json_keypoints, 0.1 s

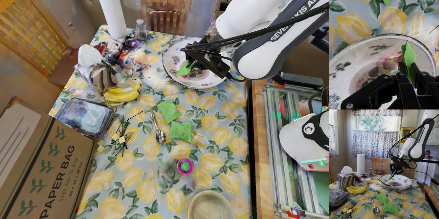R 423 -226 160, 37 -14 -92, 89 -22 39, 12. Camera 441 230 638, 9 -44 -89, -98 -20 1
{"arm": {"points": [379.4, -209.2, 270.3, 409.1, -222.3, 153.7, 437.8, -229.4, 166.2]}}

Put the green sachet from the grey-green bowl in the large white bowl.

{"arm": {"points": [372.9, -239.7, 263.7, 410.7, -255.6, 150.4, 428.0, -262.4, 159.0]}}
